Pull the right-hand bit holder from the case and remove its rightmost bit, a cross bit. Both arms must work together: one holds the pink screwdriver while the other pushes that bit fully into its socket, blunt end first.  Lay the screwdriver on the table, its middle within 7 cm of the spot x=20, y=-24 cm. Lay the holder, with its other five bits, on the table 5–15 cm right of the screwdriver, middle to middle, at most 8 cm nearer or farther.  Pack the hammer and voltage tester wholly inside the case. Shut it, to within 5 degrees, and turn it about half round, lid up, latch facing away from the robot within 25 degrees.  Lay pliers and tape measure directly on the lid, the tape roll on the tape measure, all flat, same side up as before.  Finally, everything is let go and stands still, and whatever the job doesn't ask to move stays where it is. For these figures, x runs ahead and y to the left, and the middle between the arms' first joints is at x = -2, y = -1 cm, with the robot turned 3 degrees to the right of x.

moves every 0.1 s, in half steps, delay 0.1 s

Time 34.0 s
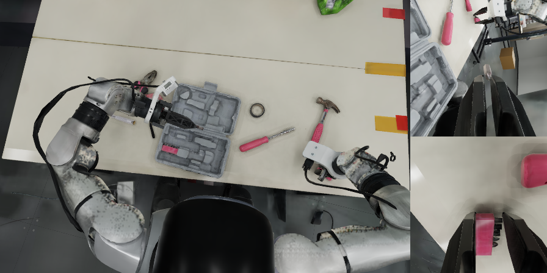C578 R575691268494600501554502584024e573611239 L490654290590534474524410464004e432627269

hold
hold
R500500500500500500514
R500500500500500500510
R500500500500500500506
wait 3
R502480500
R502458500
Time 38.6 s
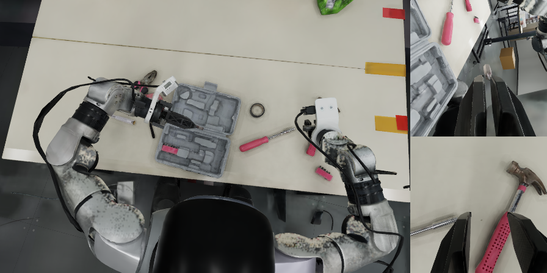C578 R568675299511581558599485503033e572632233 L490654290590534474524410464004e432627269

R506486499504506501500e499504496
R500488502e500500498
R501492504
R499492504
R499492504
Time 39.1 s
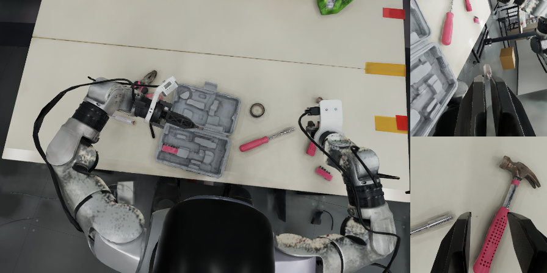C578 R570674298512580558599485499033e572633232 L490654290590534474524410464004e432627269

R499492504
R499490504
R499492504
R499492504
R499492504
R501492504
R501492504
R499492504
R501492504
R499492504
R499492504
R499492504
R499492504
R499492504
R500494502
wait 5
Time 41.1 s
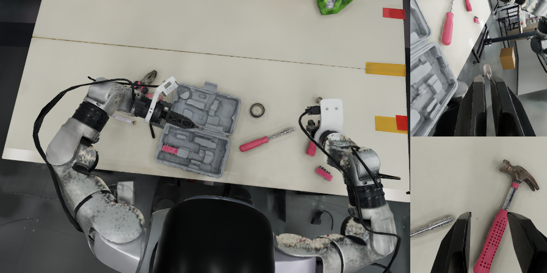C578 R569673298512580559599485499033e572634231 L490654290590534474524410464004e432627269

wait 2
R488504498506514501500
R475508493513528504500
R463508493517536508500
R465502496519538506500
R467502496519538506500
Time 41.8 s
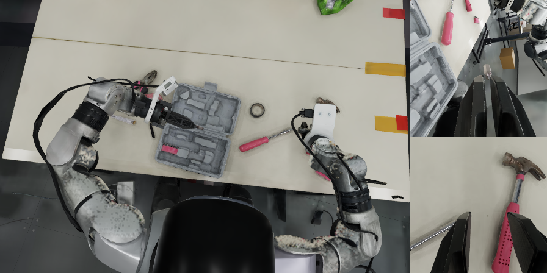C578 R565675297520576562598488482033e568640229 L490654290590534474524410464004e432627269

R467504494519538506500
R465504492519538504500
R465504492519538504500
R464508490516536502500
R464510490516536502500
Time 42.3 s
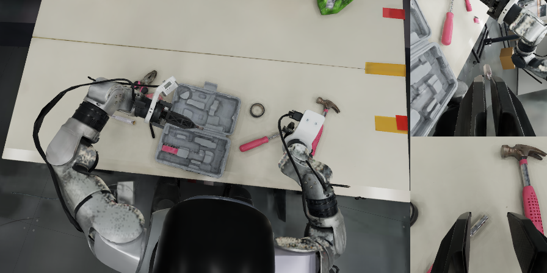C578 R558676296536569563588498452033e559652227 L490654290590534474524410464004e432627269

R463510491516536502500
R460510489516536502500
R460508489516534502500
R458508489516534502500
R471506494510522501500e441520494
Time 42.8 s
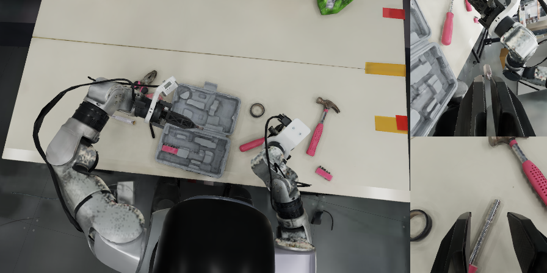C578 R551678294552563558570509429033e546661226 L490654290590534474524410464004e432627269

R473506493510518499500e438516492
R473506493510518499500
R471506494510520501500
R474502499506510499500
R471504498506506499500
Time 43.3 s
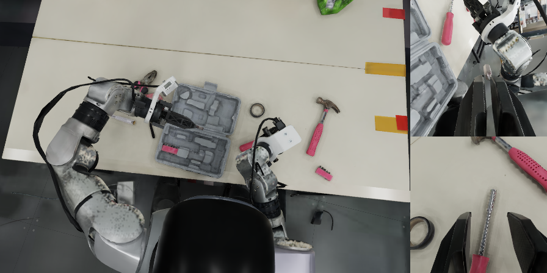C578 R548680292562559551554515417033e534664225 L490654290590534474524410464004e432627269

R469504498506506501500e449502493
R472502500506504501500e461502495 Le498500498
R474500501504504501500
R482498502e496500502 Le498500498
R470498502506504501500
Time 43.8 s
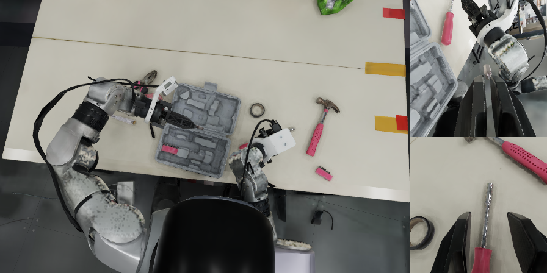C578 R547681291566558547547518413033e528664225 L490654290590534474524410464004e432627269

R470498504e495500505 Le498500498
R470498504506502501500
R472496506
R472498504
R474496505502492500500
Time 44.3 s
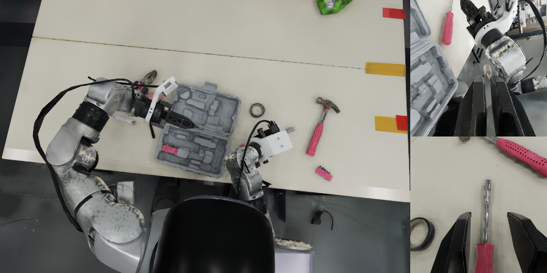C578 R546681290569557545541520411033e528664225 L490655290590534474524410464004e432627269

R474496505502492502500
R476496505500492502500
R476496505500492502500
R476496505500492502500
R478494505502494502500
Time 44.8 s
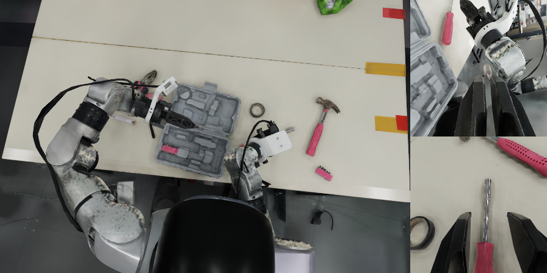C578 R546682290569557545542520411033e528664225 L490655290590534474524410464004e432627269

R477494507502494502500
R479494507502494502500
R477494507502494502500
R476496505502494502500
R476496505502494502500
R478496505502492502500
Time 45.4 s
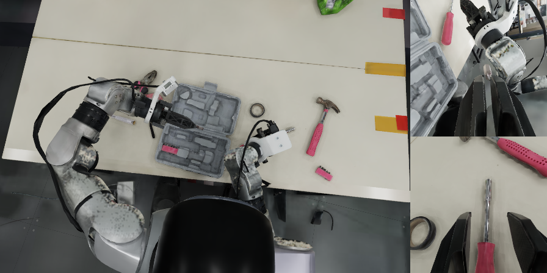C578 R546681290569557545542520411033e528664226 L490655290590534474524410464004e432627269

R478496505502492502500
R478496505502492502500
R476496505502494502500
R476496503502494502500
R478496503502494502500
R478496505500494500500
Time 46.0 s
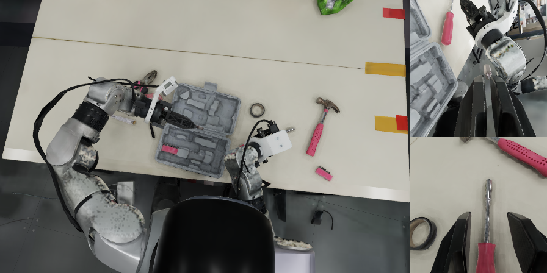C578 R546681290569557545541520411033e528664226 L490655290590534474524410464004e432627269

R478496505500492500500
R478496505500492500500
R478496505502492502500
R478496505502494502500
R476496505502494502500
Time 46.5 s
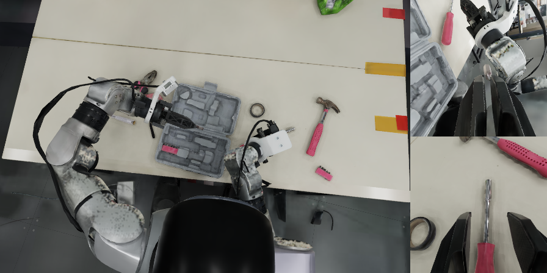C578 R546681290569557545542520411033e528664226 L490655290590534474524410464004e432627269

R476496505502494502500
R478496505502494502500
R478496505502494502500
R478496505502492502500
R476496505502492502500
R476496505500492502500
R478498503500494502500
R476496503502494502500
R476496505502494502500
R476496505502494502500
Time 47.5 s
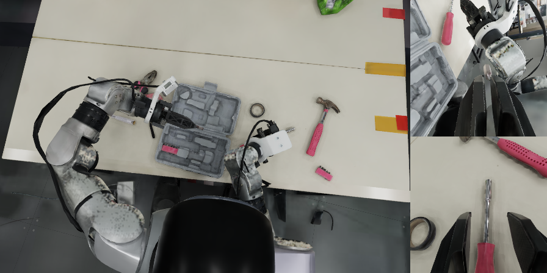C578 R546681290569557545542520411033e528664226 L490655290590534474524410464004e432627269

R478496505502492502500
R478496505502492502500
R478496505502494502500
R476496505500494502500
R476496503500494502500
R476496505502492502500
R476496505502492502500
R478496505502492502500
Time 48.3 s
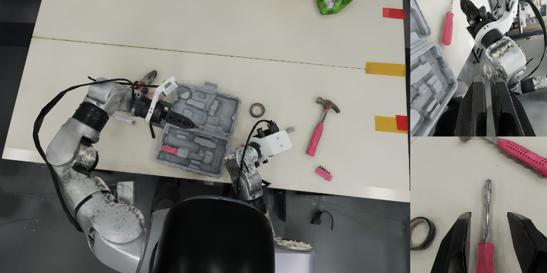C578 R546681290569557545542520411033e528664226 L490655290590534474524410464004e432627269

R478496505502494502500
R478496505502494502500
R476496505502494502500
R476496505502494502500
R478496505502494502500
R478496505500492500500
R478498505500492500500
R476496505500492500500
R478496505502494502500
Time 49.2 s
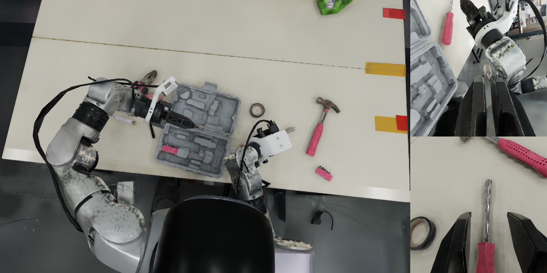C578 R546681290569557545542520411033e528664226 L490655290590534474524410464004e432627269

R478496505502494502500
R478496505502494502500
R478496505502494502500
R476496505502492502500
R482496504502494500500
R484496504
R484496502
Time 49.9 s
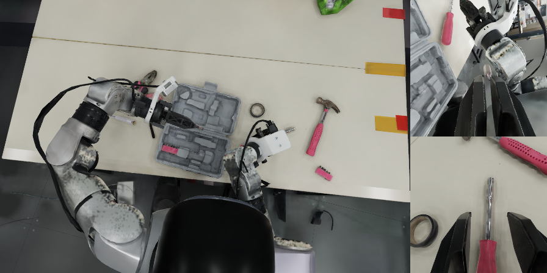C578 R545681291568557546542521412033e527664226 L490655290590534474524410464004e432627269

R484498502
R484498502
R484498502
R484498502
R484498502
R490498501
R490498501
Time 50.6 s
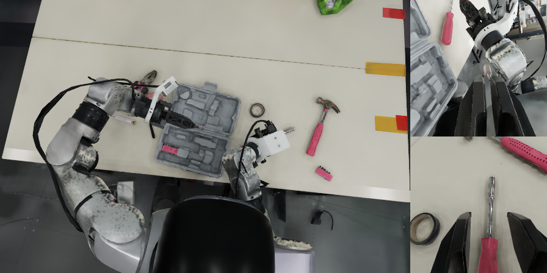C578 R544681291568557547543521412033e527664226 L490655290590534474524410464004e432627269

R490498503
R490498503
R490498501
R490498503
R490498503
R490498501
R490498503
R490498503
R490498503
R490498503
R490498501
R494498501
R496498501
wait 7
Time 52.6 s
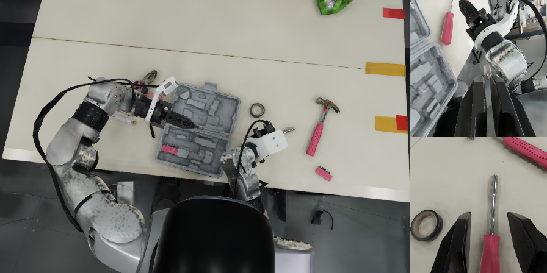C578 R543681291567557548544521413033e527664226 L490654290590534474524410464004e432627269

hold
R492504499e502500504
R477514497500506502500e506500511
R467524492502510502500e508498517
R468526490502510502500e508498515
R483518492e505500507
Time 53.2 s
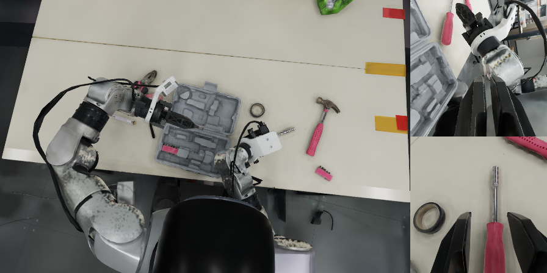C578 R539682290569556546541522412033e528664227 L490654290590534474524410464004e432627269

R496508497
R502504500
hold
hold
R502510500498498500500
R502516502496498499500
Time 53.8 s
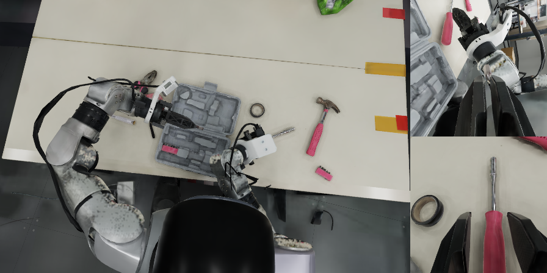C578 R538684289569556545539523411033e528664228 L490655290590534474524410464004e432627269

R502520502
R502520500496498499500
R502518500496496501500
R502520500
R502518498
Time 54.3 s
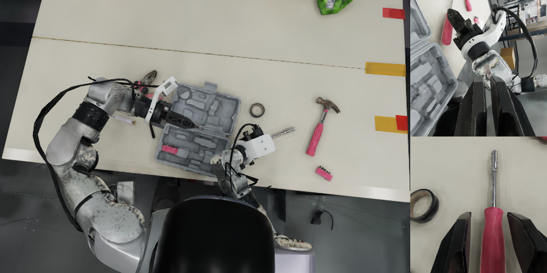C578 R538687290568557546542521412033e528664228 L490654290590534474524410464004e432627269

R502512498
R502506498
R502504500
hold
hold
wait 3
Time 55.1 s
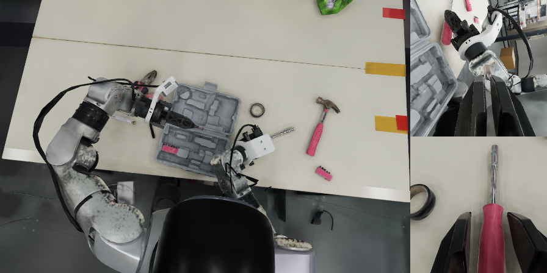C578 R538689290568557546543520412033e528664228 L490654290590534474524410464004e432627269

hold
R500500500500500498468
R500500500500500498468
R500500498500500498481
R500500498498500498481
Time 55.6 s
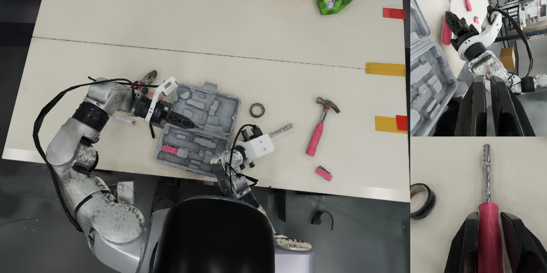C578 R538689290568557546543520412020e528664228 L490654290590534474524410464004e432627269

R502500498498500498481
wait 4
R512480502
R523460507
R520452512503488506490
R507456511504476512490e515502478
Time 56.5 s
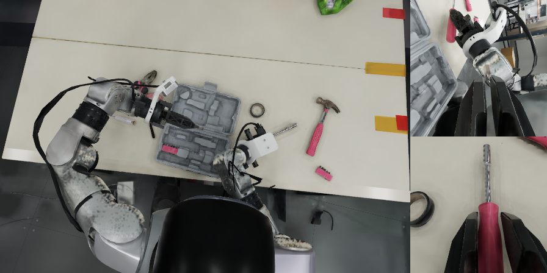C578 R540686290568557545544517412020e531664227 L490654290590534474524410464004e432627269

R497464506504464518490e516502466
R493468507504460518490
R491466509508456515490
R487470508508454515490
R487472506508454515490
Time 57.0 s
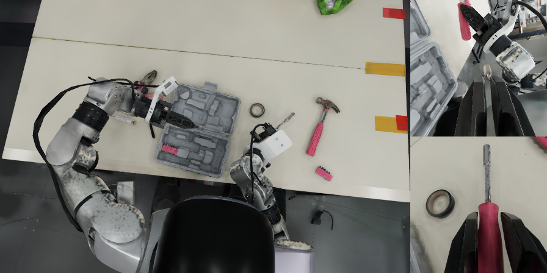C578 R540679291547562563565524428020e538663222 L490654290590534474524410464004e432627269

R485472506508456517490e542488479
R485474506510456515490e541484477
R488474504512456513490
R490476503513456510490
R488474504514458512490
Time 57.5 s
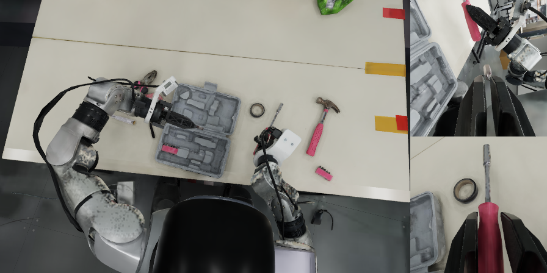C578 R537675291517561577583533455020e549659217 L490654290590534474524410464004e432627269

R490474503515458510490
R490474503517458510490
R492476503519458508490
R495478505519460508490
R499482504519462504490
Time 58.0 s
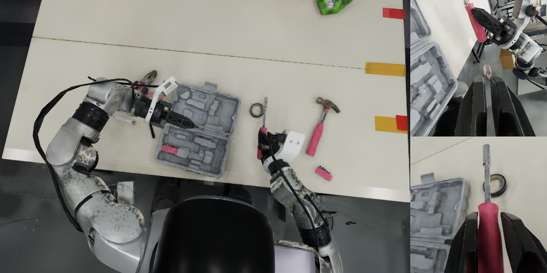C578 R533672291484553583590542490020e558652212 L490654290590534474524410464004e432627269

R501482504520462501490
R502482502522462501490
R504482501524462501490
R504482501526464499490
R504482501526464497490
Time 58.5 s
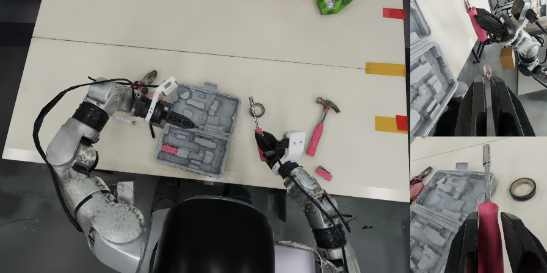C578 R530670290456541580586544525020e563647211 L490654290590534474524410464004e432627269

R502486498526464495490
R499488496526462495490
R499488496526462495490
R499488496525462493490
R499490492525462493490
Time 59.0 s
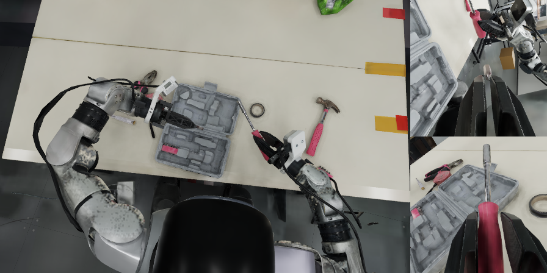C578 R528669288434530569574535557020e565646213 L490654290590534474524410464004e432627269

R499490492527462492490
R501492490527462490490
R501492490525462491490
R498492486525462491490
R498494486523462493490
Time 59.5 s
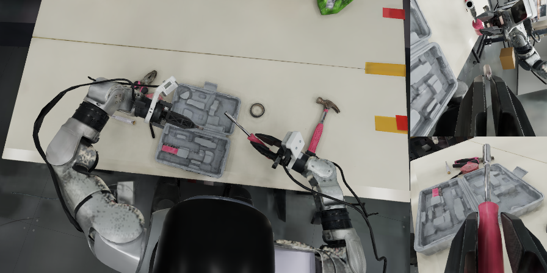C578 R526668285416523549553519582020e565646218 L490654290590534474524410464004e432627269

R498494486523462493490
R500494486523462493490
R495490491517472494490
R492488497512484496490
R494488503508492499490
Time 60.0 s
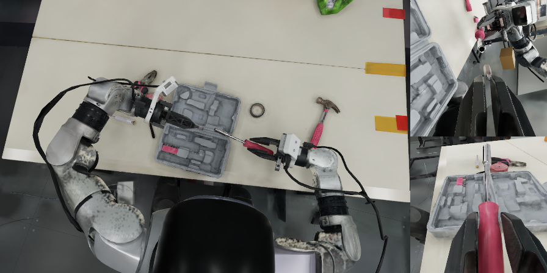C578 R523668281406522527529506596020e564648224 L490654290590534474524410464004e432627269

R493484507508496499490
R493482509506500499490
R493482511
R494482513
R495484511
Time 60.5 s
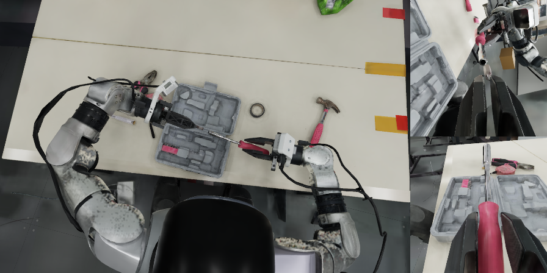C578 R519667281405522523525505597020e564648226 L490654290590534474524410464004e432627269

R499486510506502501490
R503486510506502501490
R507488509506502501490
R509488509
R509488509504504501490
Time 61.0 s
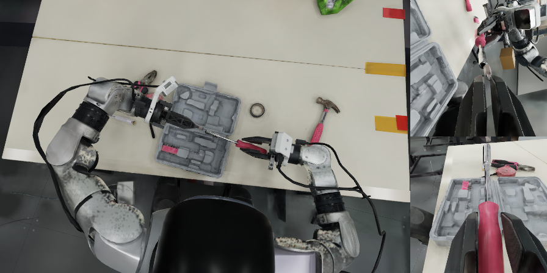C578 R518667281405522523524504597020e564648226 L490654290590534474524410464004e432627269

R509488509504504501490
R509488509
R507488509
R509488509
R509488509
R507488509
R507488509
R509488509
R509488509
R509488509
R507488509
R509488509
R507488509
R507488507
R507490507
R507488507
R507488507
R507488507
R507490507
R507490507
R507490507
R507492505
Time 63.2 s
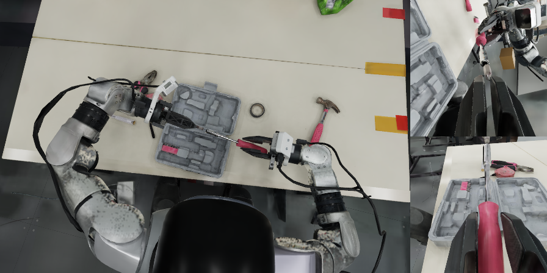C578 R518666281405522524525504597020e564648226 L490654290590534474524410464004e432627269

R505492505
R505494505
R505494505
R505494505
R505494505
R505494505
R505494505
R504494503
R504496501
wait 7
L504498501
L510496503
L514498502
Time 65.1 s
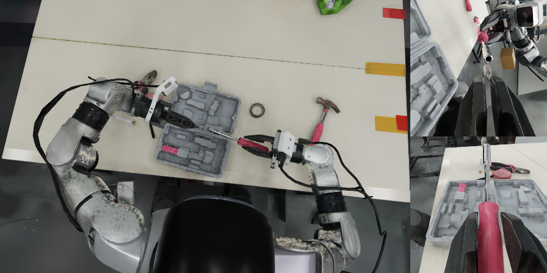C578 R519665282405521525526503597020e564648226 L490655290590535474524410464004e433627269

L516500500
L510500499
L506498499
hold
hold
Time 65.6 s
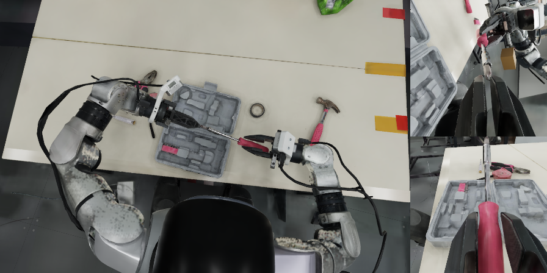C578 R519665282405521525526503597020e564648226 L493655291590535474524410464004e434627270

hold
hold
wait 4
L502502500
L506502499
L508502499
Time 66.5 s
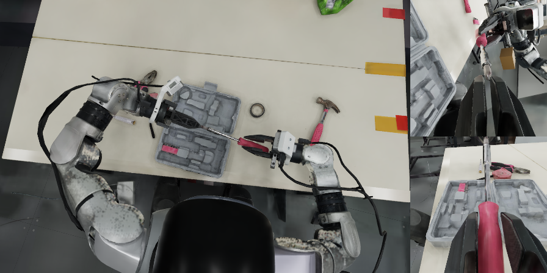C578 R519665282405521525526503597020e564648226 L493654290590534474524410464004e434627270

L508502499
L504502499
hold
hold
hold
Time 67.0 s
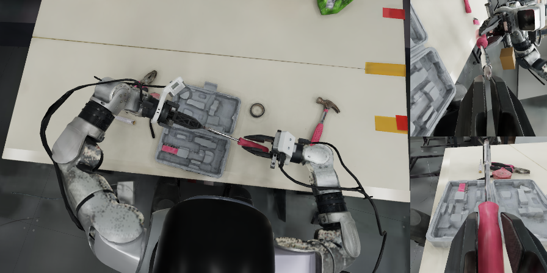C578 R519665282405521525526503597020e564648226 L494655290590534474524410464004e434628270

L504500499
L506502499
L508502497
L510502497
L510502499
L510502499
L508502499
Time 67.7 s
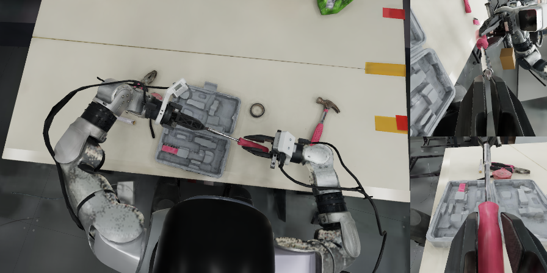C578 R519665282405521525526503597020e564648226 L496656290590535474524410464004e435629270

L508502499
L508502499
L506500497
L504500498
L504498498
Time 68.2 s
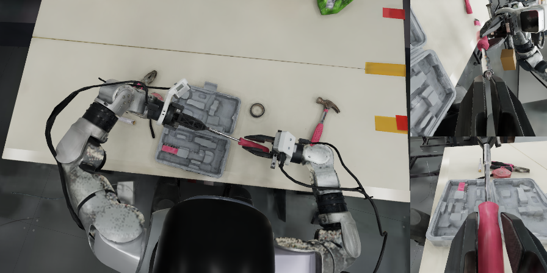C578 R519666282406522525526503596020e564648226 L497656290590535474525410464004e435629270

L504498498
L504498498
L504498498
L504498498
L504498498
L500498498500500498514
L498498498500500498514
L498498500502500500509
L496498502
L483494508
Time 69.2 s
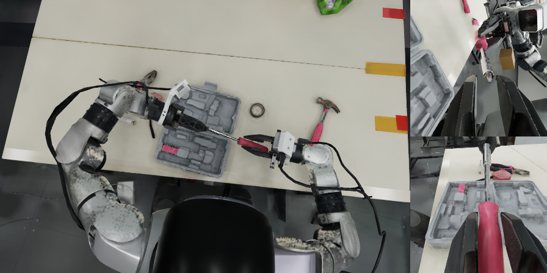C578 R519665282405520525526502597020e564648226 L497656289590534474523410464016e435629270

L469490512
L452498516513502506516
L444510517524504513516
R529510494497502490490 L444516517534508516508
R557520487493504481490 L447518515539510517500
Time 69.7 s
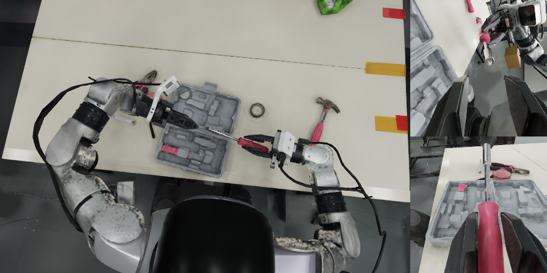C578 R520665282406522525526502596020e564647226 L490655291589538475525413457031e432626269

R555518487494504483490 L461514513530508512500
R555522487494506485490 L459514513528508513500
R563530486493506481490 L453520514530510516500
R555528487494506483490 L457518512526508515500
R557530487494506483490 L457520512526508515500
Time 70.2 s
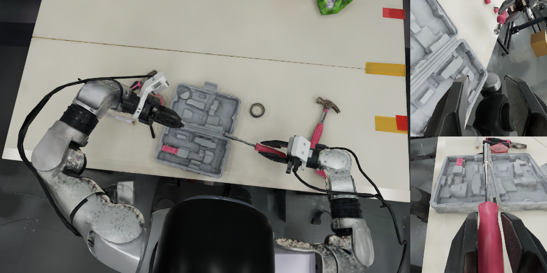C578 R531670279410536526529503596020e568643223 L481657293584550478527428436032e428623266

R562536484493506481490 L451520512528510517500
R557532487495506480490 L457518514526508515500
R557536485493506481490 L455520512526510517500
R564542482493506479490 L449522513529512518500
R555538485493506481490e508486503 L455518512524510515500
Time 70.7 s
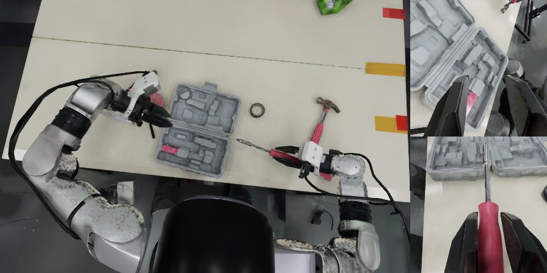C578 R542677276416548528533503594020e569641222 L474660295578560483527443422032e426621264

R551540487493506481490e507488507 L453518512526512517500
R548546484494506483490 L445522515529514520500
R535548487494506489490 L436526518533518524500
R519544490495502493490 L434528517535520524500
R509528493 L430528517536520526500
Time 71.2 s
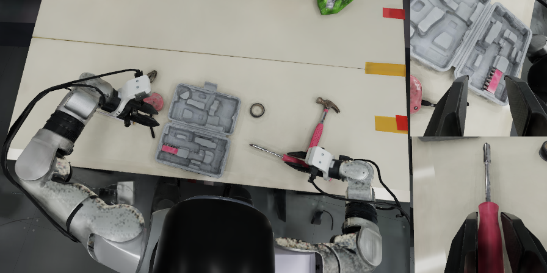C578 R552685274424558529537501593020e569641224 L465664297569571487520464409032e424620262

R507518491 L432526517534520526500
R505510491 L434526517534522526500
R503508494 L430526517532522528500
R503506494 L430526517532524528500
R503506494 L428528517530524528500
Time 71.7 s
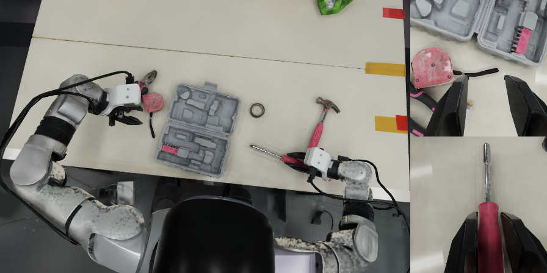C578 R552687274424558529537501593020e568642225 L454670299556583495506490401032e422620260

R503506494e506490503 L427528515528524531500
R503506494e506488503 L429528515528524531500
R503506494 L449520509517516522500
R503506494 L452520506515514520500
R505504495 L452520506513512521500
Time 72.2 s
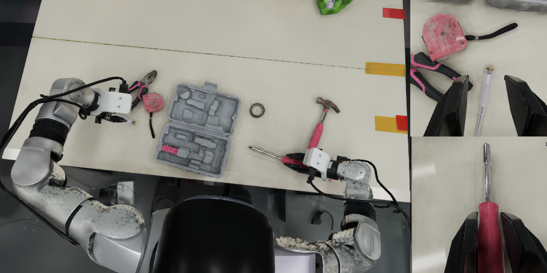C578 R552687273424558527535502594020e569641226 L443675302542591503488509401032e422621259

R506504497 L450520506513514523500
R506504497 L462514503508508515500
R505504495 L464512503508506513500
R505504495 L466510502508506513500
R505504495 L464512501506506515500
